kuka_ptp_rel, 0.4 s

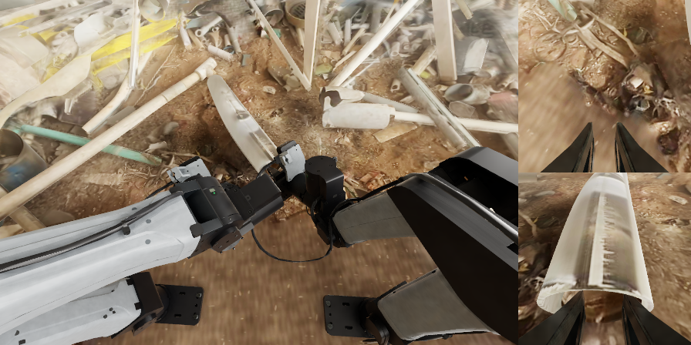R joints 28 104 21 57 -10 -4, 330 -18 43, 70 57 -43, 63 -78 -1, 34. L joints -53 78 44 -56 -42 -90, 213 136 98, 53 40 -75, 61 -79 1, 21. Camera 54 2 544, 45 4 -89, 5 -100 -1

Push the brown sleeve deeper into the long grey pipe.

R: PTP_REL {A1 -0.05, A2 0.02, A3 0.01, A4 0.04, A5 -0.04, A6 -0.02}
R: GRIP(35.1)
L: GRIP(20.4)
